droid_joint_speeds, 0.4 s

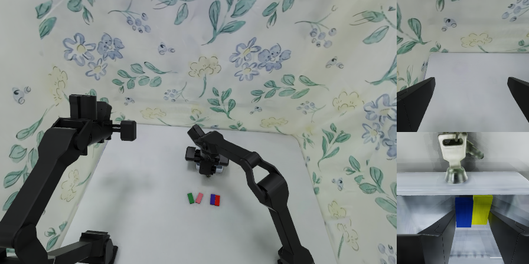R joints 40 134 105 -50 11 -136, 403 -20 20, 28 -3 -96, 9 100 0, 35. L joints -1 70 74 -45 0 -1, 349 306 293, 76 -1 -66, 0 -100 1, 86. Camera -68 7 803, 63 2 -78, 7 -100 2

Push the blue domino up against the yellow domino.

[0.00, 0.00, 0.00, 0.00, 0.00, 0.00, 0.45, 0.00, 0.00, 0.00, 0.00, 0.00, 0.00, 0.00]
